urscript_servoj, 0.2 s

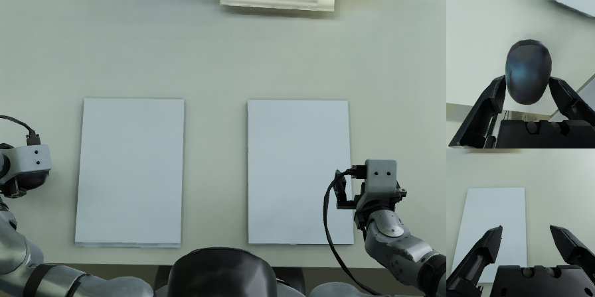R joints -40 -107 83 -42 97 -14 -28, 227 -242 106, 68 1 -73, 1 -100 0, 79. L joints -45 80 -49 54 0 -20 -70, 223 409 53, -1 -1 -100, -97 -25 1, 66. Camera 109 11 992, 18 0 -98, 2 -100 0
servoj([-0.6908, -1.8590, 1.4571, -0.7407, 1.6857, -0.2503, -0.4969]) # right
rq_move(3) # right
servoj([-0.7853, 1.3949, -0.8549, 0.9385, -0.0005, -0.3530, -1.2251]) # left
rq_move(45) # left

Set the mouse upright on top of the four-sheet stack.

rq_move(0) # right
servoj([-0.8235, 1.3896, -0.9032, 0.8269, 0.0503, -0.3581, -1.1965]) # left
rq_move(177) # left
